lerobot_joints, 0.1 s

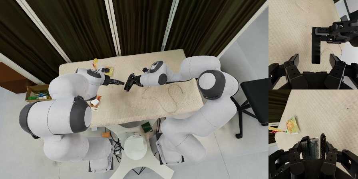R joints -53 40 61 -130 -152 184 138, 476 -22 122, 40 56 -73, -42 -59 -69, 51. L joints -3 3 -2 -144 -70 128 27, 442 72 157, 4 -75 -66, -39 -62 68, 68. Camera -22 -8 1104, 39 -2 -92, -9 -100 -1
{"right_j1.pos": -52.9, "right_j2.pos": 40.1, "right_j3.pos": 61.5, "right_j4.pos": -129.8, "right_j5.pos": -152.2, "right_j6.pos": 184.2, "right_j7.pos": 137.5, "right_grip.pos": 60, "left_j1.pos": -2.7, "left_j2.pos": 2.6, "left_j3.pos": -2.4, "left_j4.pos": -144.4, "left_j5.pos": -69.8, "left_j6.pos": 128.0, "left_j7.pos": 27.2, "left_grip.pos": 80}

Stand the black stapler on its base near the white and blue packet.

{"right_j1.pos": -53.7, "right_j2.pos": 42.2, "right_j3.pos": 61.3, "right_j4.pos": -128.4, "right_j5.pos": -154.0, "right_j6.pos": 186.6, "right_j7.pos": 135.8, "right_grip.pos": 13, "left_j1.pos": -3.0, "left_j2.pos": 3.0, "left_j3.pos": -2.7, "left_j4.pos": -143.9, "left_j5.pos": -70.8, "left_j6.pos": 127.4, "left_j7.pos": 26.3, "left_grip.pos": 80}
